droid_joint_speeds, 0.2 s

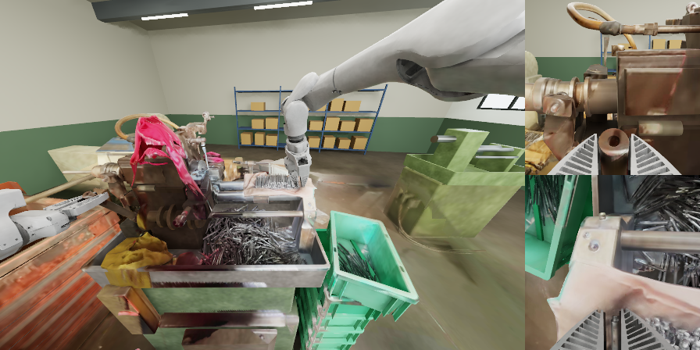R joints 82 -8 -144 -67 11 50 56, 629 -139 20, 26 -21 -94, -1 97 -22, 14. L joints 103 32 -69 -125 -61 25 -22, 460 577 77, 99 0 -15, 0 -100 -1, 29. Base. Camera 57 24 359, 89 1 -45, 1 -100 0

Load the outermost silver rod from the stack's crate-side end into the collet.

[0.00, 0.00, 0.00, -0.02, 0.00, -0.02, 0.00, 1.00, 0.00, 0.00, 0.00, 0.00, 0.00, 0.00, 0.00, 1.00, 0.000, 0.000, 0.00]
